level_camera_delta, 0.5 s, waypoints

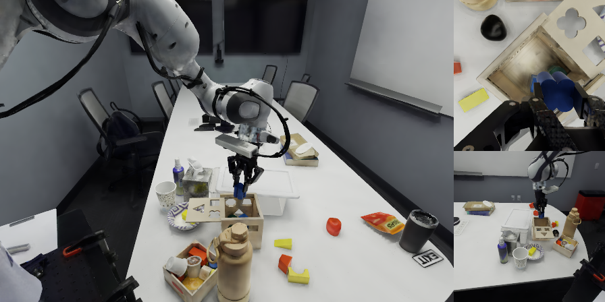R 47 450 611, -16 97 -17, -74 -1 68, 36. Camera 666, 0 46 89, 100 0 0

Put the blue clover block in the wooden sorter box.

R509511501499498501464
